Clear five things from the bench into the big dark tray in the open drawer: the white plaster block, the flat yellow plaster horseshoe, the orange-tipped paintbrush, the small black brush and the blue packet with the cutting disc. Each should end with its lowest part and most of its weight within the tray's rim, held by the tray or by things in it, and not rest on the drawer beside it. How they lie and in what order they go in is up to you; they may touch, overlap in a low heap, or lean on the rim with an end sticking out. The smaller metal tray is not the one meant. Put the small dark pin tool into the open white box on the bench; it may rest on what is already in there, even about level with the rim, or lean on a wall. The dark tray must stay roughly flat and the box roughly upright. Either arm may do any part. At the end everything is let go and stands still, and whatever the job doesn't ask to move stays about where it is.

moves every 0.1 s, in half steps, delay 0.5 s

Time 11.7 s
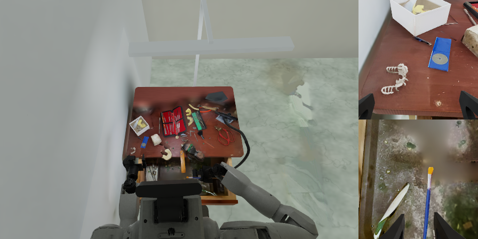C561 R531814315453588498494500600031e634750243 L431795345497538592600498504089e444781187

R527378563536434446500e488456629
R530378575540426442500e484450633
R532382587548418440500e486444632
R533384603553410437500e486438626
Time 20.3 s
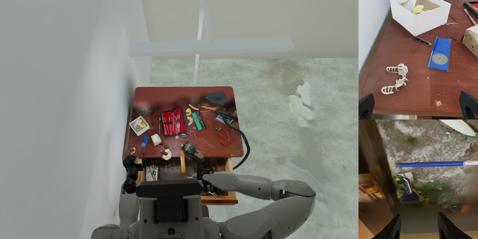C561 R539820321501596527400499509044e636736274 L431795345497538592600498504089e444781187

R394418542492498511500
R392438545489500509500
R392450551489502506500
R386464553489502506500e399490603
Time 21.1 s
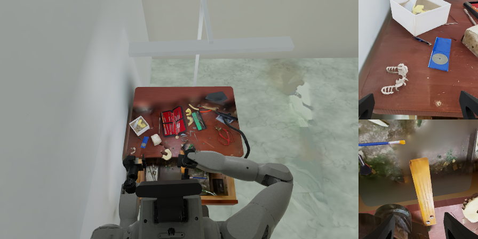C561 R506783329492599510401491511051e616741299 L431795345497538592600498504089e444781187

R368502578492506500500e365474575
R371514578493506496500e362474566
R372520579494506494500e358472556
R373528578496506493500e353472547
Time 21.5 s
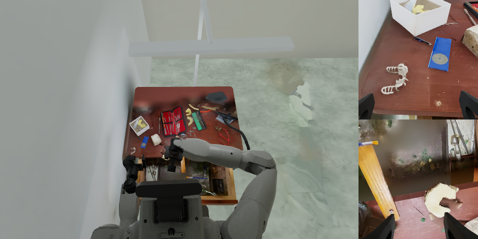C561 R488780339490600501402490515051e598739314 L431795345497538592600498504089e444781187

R372530579496506493500e346472540
R385534569497506492500e355474528
R394538559498506490500e362476518
R421528538499504493500e398478512
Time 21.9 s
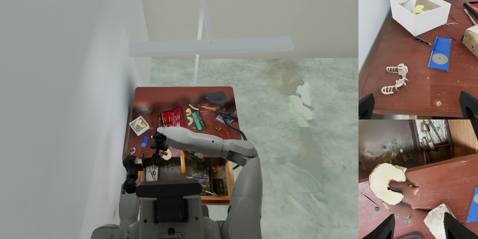C561 R468782352491600496402492520051e577736326 L431795345497538592600498504089e444781187

R446516517e434480508
R475500506
R497496506
R507500510
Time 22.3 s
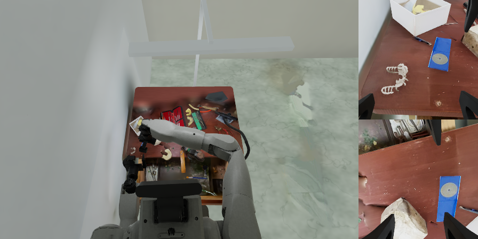C561 R450788364495600494403497524051e556732332 L431795345497538592600498504089e444781187

R504500504
hold
hold
hold
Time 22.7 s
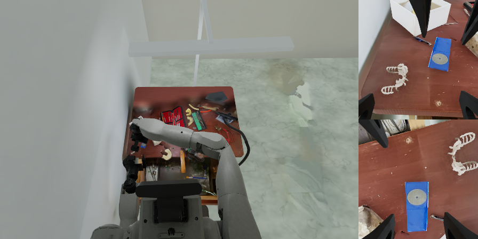C561 R440791366497600493403499525051e543729333 L431795345497538592600498504089e444781187

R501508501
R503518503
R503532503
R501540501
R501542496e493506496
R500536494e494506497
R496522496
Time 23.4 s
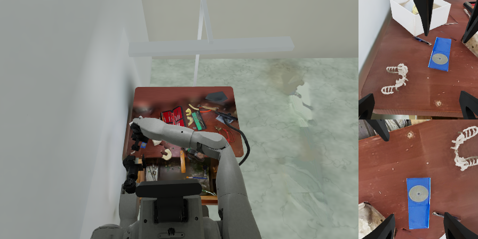C561 R441792367497600493403499525051e544730333 L431795345497538592600498504089e444781187

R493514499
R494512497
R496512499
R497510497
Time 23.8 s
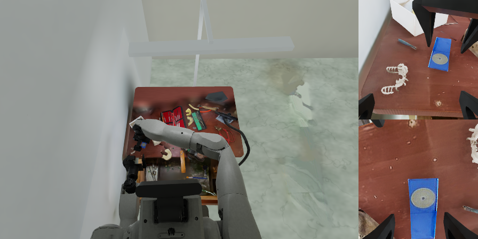C561 R443799368498600494403500525051e544731333 L431795345497538592600498504089e444781187

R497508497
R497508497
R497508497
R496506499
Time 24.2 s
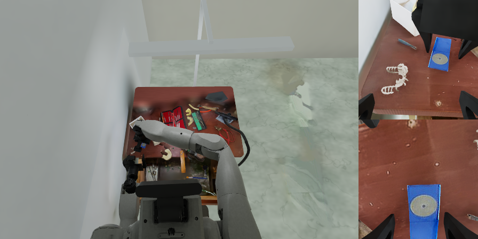C561 R442801368498600493403500525051e543731332 L431795345497538592600498504089e444781187

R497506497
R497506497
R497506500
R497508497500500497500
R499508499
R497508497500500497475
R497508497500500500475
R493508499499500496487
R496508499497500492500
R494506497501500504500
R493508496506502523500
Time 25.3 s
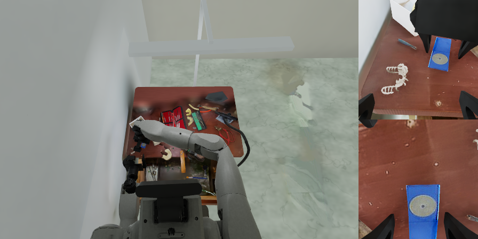C561 R442801368500600493403502525046e542732332 L431795345497538592600498504089e444781187

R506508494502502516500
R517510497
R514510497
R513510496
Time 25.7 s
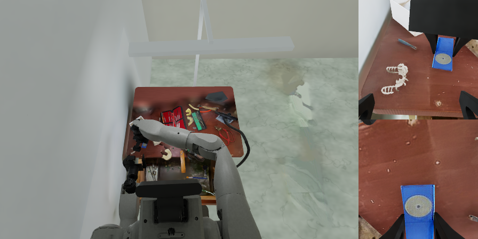C561 R441801369503600493403504525030e540731332 L431795345497538592600498504089e444781187

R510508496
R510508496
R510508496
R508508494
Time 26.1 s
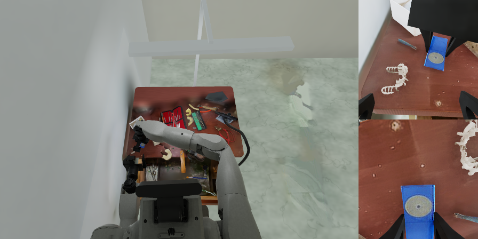C561 R439801369491600495404493526030e544732332 L431795345497538592600498504089e444781187

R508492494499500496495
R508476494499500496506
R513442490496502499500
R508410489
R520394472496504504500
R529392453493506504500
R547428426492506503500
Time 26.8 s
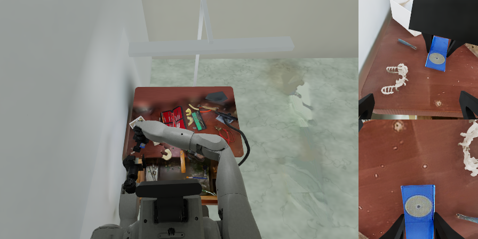C561 R440801368494600495403495526030e545732332 L431795345497538592600498504089e444781187

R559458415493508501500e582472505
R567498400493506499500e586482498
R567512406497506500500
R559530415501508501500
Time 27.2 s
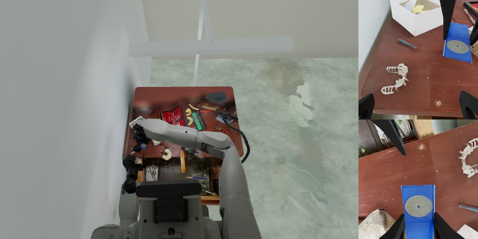C561 R444787361494599490404497528030e551728334 L431795345497538592600498504089e444781187

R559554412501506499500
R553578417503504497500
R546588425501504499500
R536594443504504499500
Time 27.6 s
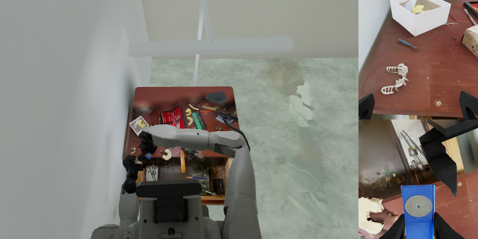C561 R457782342495599484406501533030e566726334 L431795345497538592600498504089e444781187

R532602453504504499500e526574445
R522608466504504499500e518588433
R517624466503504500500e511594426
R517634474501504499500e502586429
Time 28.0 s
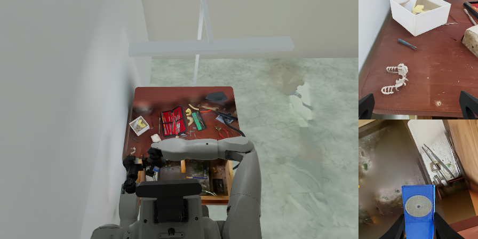C561 R468795326496599487407501537030e578733328 L431795345497538592600498504089e444781187

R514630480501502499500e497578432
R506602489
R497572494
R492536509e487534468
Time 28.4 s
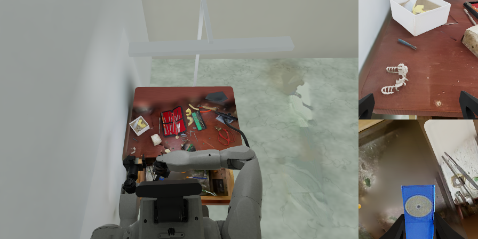C561 R474815318497600491408501539030e582745319 L431795345497538592600498504089e444781187

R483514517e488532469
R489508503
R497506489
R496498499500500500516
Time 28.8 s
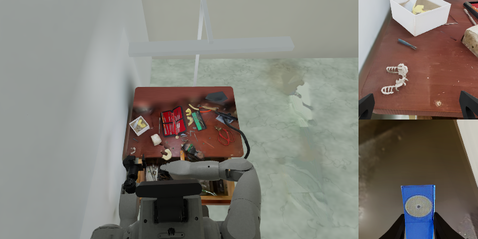C561 R479840313500600492408503540030e583758307 L431795345497538592600498504089e444781187

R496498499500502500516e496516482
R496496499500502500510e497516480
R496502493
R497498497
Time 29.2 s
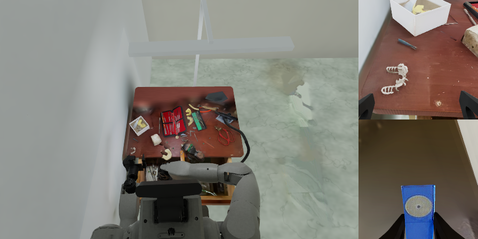C561 R477843317498600494408501540030e581763302 L431795345497538592600498504089e444781187

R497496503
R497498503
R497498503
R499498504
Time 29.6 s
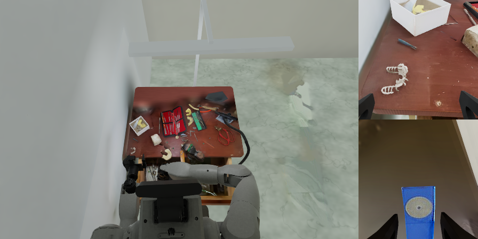C561 R477843317499600494409501541044e581764300 L431795345497538592600498504089e444781187

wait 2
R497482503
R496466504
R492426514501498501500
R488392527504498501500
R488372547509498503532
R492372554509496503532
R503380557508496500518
